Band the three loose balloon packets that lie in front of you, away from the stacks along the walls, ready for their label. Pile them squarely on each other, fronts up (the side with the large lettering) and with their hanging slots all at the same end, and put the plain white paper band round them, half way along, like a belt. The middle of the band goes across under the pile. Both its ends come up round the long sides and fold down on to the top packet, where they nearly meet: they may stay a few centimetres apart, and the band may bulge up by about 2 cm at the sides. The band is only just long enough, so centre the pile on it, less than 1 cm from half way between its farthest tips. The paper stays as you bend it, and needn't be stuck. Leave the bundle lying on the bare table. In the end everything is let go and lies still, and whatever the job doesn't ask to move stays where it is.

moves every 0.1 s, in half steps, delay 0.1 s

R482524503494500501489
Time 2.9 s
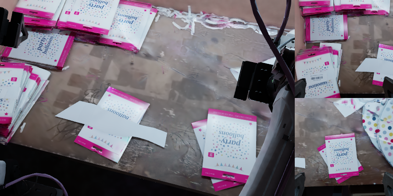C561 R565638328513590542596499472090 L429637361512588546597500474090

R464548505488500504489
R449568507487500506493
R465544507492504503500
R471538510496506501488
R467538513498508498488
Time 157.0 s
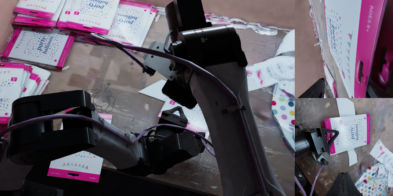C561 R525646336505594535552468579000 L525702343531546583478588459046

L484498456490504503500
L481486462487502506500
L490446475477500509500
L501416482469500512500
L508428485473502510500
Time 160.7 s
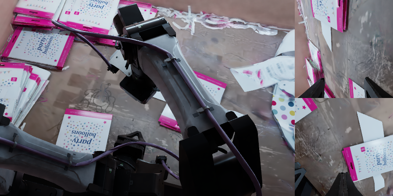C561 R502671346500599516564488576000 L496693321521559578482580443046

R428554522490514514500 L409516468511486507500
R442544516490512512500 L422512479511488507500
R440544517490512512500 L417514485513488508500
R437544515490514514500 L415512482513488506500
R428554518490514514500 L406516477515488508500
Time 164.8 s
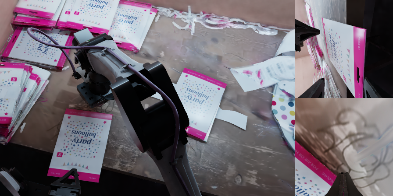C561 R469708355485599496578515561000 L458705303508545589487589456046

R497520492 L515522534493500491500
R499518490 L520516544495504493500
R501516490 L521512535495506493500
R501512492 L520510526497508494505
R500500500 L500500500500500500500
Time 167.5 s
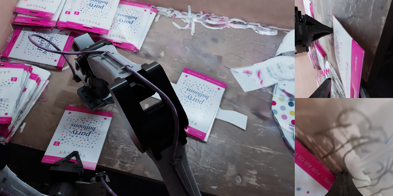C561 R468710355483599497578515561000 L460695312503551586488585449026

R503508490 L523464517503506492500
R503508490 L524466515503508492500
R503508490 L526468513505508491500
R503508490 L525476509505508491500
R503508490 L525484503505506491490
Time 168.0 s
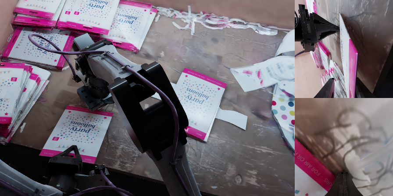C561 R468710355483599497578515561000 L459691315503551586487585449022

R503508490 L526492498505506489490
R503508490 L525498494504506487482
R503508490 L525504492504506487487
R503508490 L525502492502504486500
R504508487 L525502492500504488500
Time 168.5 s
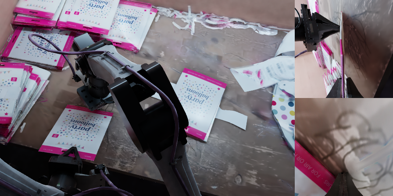C561 R468710356483599498578515561000 L459691316502549587486586451005

R504508487 L525502492498504488500
R504508487 L525502492498506488497
R504508487 L525502492498506488497
R504508487 L523502493498506488497
R504508487 L523502493498506488497
R504508487 L523502493498504488497
R504508487 L523502493498504488497
R504508487 L523502493498504488497
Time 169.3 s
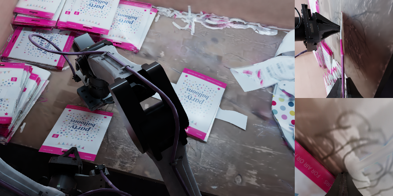C561 R468710356483598499578514561000 L460691315503549587487587452004

R504508487 L521502493499504490497
R504508487 L506500499
R504508487
R504508485 L496502501
R504508487 L494502501
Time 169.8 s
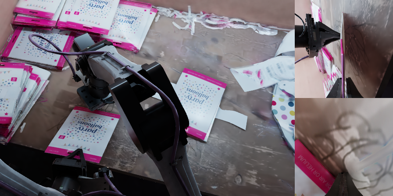C561 R468710356483598499578514561000 L463691315508549587489587452004

R504508487 L494502501
R504508487 L494502501
R504508487 L494502501
R504508485 L496502501
R504508487 L496502501
R504508487 L496502501
R504508487 L496502501
R504508487 L496502499
R504508487 L496502499
R504508487 L496502501
R504508487 L496502501
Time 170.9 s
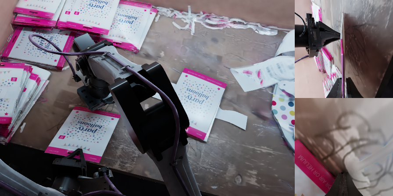C561 R468710356482598499578514561000 L463691315508549587490587452004

R504508487 L496502501
R504508487 L496502499
R508498501 L495494497
R510488517 L497486496
R512458531 L497460494
R512428545 L497438492
R531412546502504500500 L508436497
R554414537502508500500 L517442506509506505497
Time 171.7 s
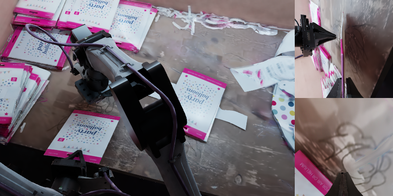C561 R467702362482598500578514561000 L464686312507553584494585447004

R570426523500510498500 L524452513511510509497
R556438512500508498500 L518462514514510510497
R549416519508508503500 L527458516515512508497
R548396526515508506500 L535454519517514508497
R555382531519512505500 L544448522517516506497
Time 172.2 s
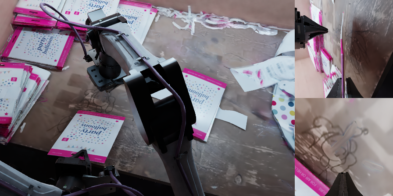C561 R477697363484599497583515554000 L468683312507555583493584446004

R546398528517510506500 L537454521517516506497
R551404521517512504500 L544454522519516503497
R556408512514512502500 L550454525520516501497
R566400509514516502500 L561448530520516499497
R558414508512514502500 L550454525520514499497
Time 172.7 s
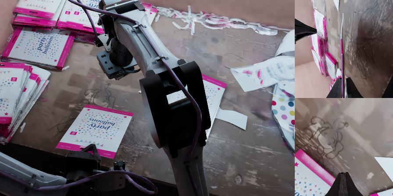C561 R486684366482598503586514548000 L475679314509554584489584447004

R561414504514516502500 L552462527520514499497
R564416497514518502500 L557468532520514499497
R574410494514522500500 L566470537520512499497
R564424495512518500500 L557468530518512499497
R567430489510520501500 L565470533520512499497
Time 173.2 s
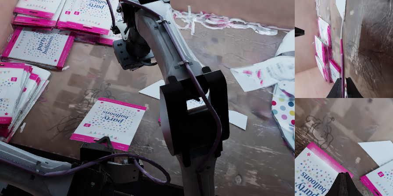C561 R497671366481598510591514540000 L483678318512553584487585448004

R572438482510522499500 L570470541520512499497
R583434474510526499500 L580472551522510499497
R568440482512522498500 L566470541520510497497
R568440480512522498500 L573468542522510497497
R571446474512524498500 L579466547522510497497
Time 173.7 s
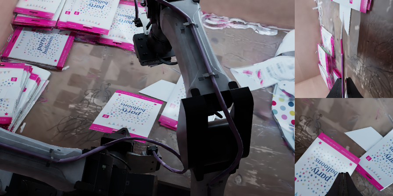C561 R508663362482597516595513529000 L493679324515552584483585450005

R584446468510528499500 L589468560522508495497
R569450476512524498500 L571466547522506495497
R567448476514524498500 L573468546519508493497
R567454472512524498500 L577472548519508493497
R578454467512528496500 L587474558519506493497
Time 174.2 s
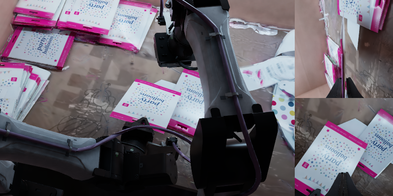C561 R519658357483597520598514515000 L505679332519548586481587455005

R565458477512522496500 L571474547515506494497
R563458473512522496500 L575476542515506492497
R564460469512524496500 L579482541515508490497
R572460464510526497500 L585490547515506490497
R563460471512522496500 L568486541515504492497
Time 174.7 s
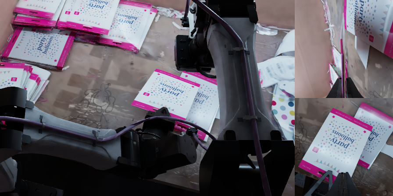C561 R532653351487596526599514501000 L518682340523545586479589459005

R549464477512518496500 L561484530515504490497
R539472478508514497500 L556482522515502490497
R540476480508514497500 L551488519513502490497
R536476481508514497500 L543488518513500490497
R530474482508512497500 L535486519511498490497
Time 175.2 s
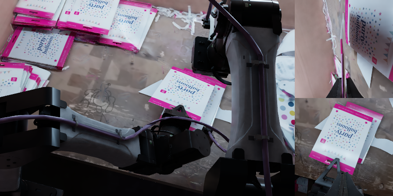C561 R538650348489595529599514493000 L527686342527543586478590462005

R526474484510510497500 L531482518511496490497
R524476486510508497500 L529480518511496490497
R524476486508508497500 L525482517511496492497
R525476488508508497500 L523484517511496492497
R523476489508508497500 L523484517511496492497
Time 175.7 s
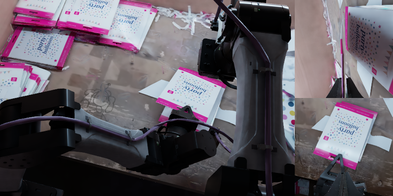C561 R541649346490595530598514489000 L531688343529542586478590463005

R519476491510506497500 L517480518511496492497
R515476492510506497500 L512476516509496493497
R513478494510504497500 L508474515509496493497
R511480494508504497500 L508476515509494493497
R512482496508504497500 L508474515509494493497
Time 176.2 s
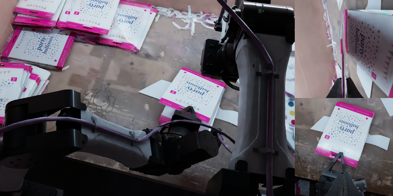C561 R542648345490595531598514488000 L532688343529541586478591464005

R512482496508504497500 L508476515509494493497
R512482496508504497500 L504478514509494495497
R508488499506502497500 L499486510508494497497
R504494501 L495492507506496499497
R503500504 L496496503
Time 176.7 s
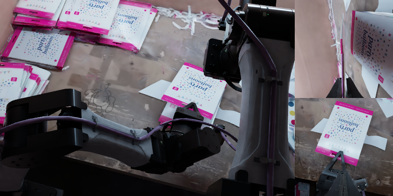C561 R543646344491594534598514487000 L534686345529537588482593467005

R503502504
R503502504
hold
L498504498
L498504498
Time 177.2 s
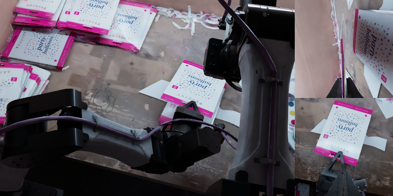C561 R543646345492594534598513487000 L534685345529536589482593468005

hold
hold
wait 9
L508518499500496500496
L514536496500492500496
L516538496500492498496
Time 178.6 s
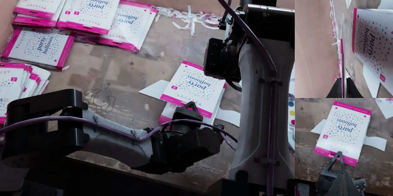C561 R543646345492594534598513487000 L533688345527537589481593467005

L514524498499492496496
L510504499501494494496
L510502499
L508508497
L508510497
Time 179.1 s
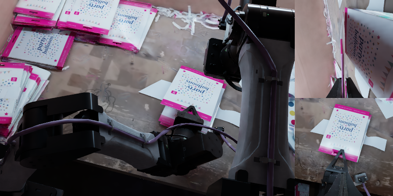C561 R543646345492594534598513487000 L534693346525537589483592466005

L508502499502498498515
L508496503500500498515
L503508495496500501523
L502524486490500501512
L501536480484500504519
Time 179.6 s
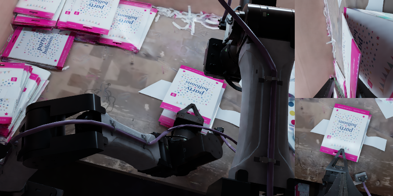C561 R543646345492594534598513487000 L534694346524538590483592466029

L501544482480500505513
L503544481480502505511
L505540481480502505500
L503526477484502504500
L502514471488502502500
